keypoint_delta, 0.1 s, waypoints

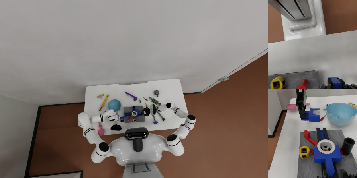R 92 1291 225, -70 71 -6, -8 0 100, 30. L -154 1295 133, 11 99 -1, -99 11 4, 18. Camera 1396, -1 93 36, 100 1 0

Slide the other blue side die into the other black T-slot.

R500500500500500495499500504 L503497506512498506475504496
